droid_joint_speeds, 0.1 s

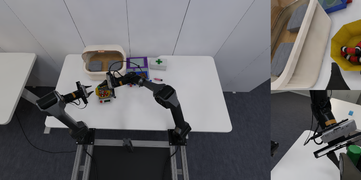R joints 45 124 -93 -90 -53 53, 261 203 257, -20 95 -24, 94 25 21, 15. L joints 37 101 -30 94 -60 17, 312 306 137, 64 -59 -49, -74 -31 -60, 35. Camera -175 -42 1079, 45 2 -89, 1 -100 -2

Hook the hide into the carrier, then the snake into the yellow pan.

[0.23, -0.51, 0.74, 0.62, 0.83, -0.95, 1.00, 0.00, 0.00, 0.00, 0.00, 0.00, 0.00, 0.64]
